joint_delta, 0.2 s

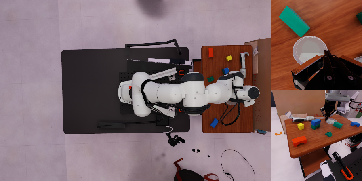R joints 4 37 -3 -107 2 146 20, 634 13 20, 1 -1 -100, 34 94 0, 4. Camera 9 69 2018, -3 -3 -100, 100 2 -3

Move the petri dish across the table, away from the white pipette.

R498456497492498463498496
